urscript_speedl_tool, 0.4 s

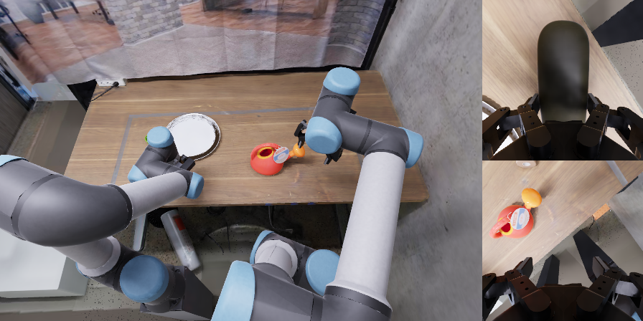R 206 739 470, -3 100 -2, 76 1 -65, 85. L -273 1002 520, -1 100 -1, -58 -1 -81, 64. Camera 1042, -2 86 52, 100 2 0

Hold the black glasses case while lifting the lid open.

speedl(in_tool([0.000, 0.000, 0.000, 0.00, 0.00, 0.00]), a=5) # right
rq_move(0) # right
speedl(in_tool([0.002, 0.002, -0.017, 0.00, 0.00, 0.00]), a=5) # left
rq_move(182) # left
